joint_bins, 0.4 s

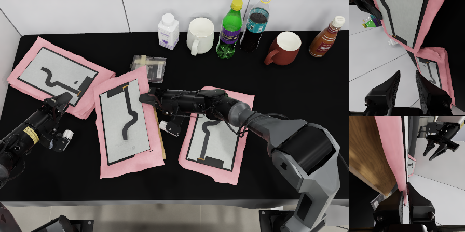R joints 34 111 -66 -71 -34 -51, 349 77 127, 30 86 -41, -5 44 89, 5. L joints 26 78 -30 81 -50 63, 340 291 146, 81 -43 -41, -16 50 -85, 37. Camera -11 -3 857, 39 0 -92, -4 -100 -1

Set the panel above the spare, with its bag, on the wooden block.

128 133 131 135 129 116 87 139 164 124 156 102 144 92
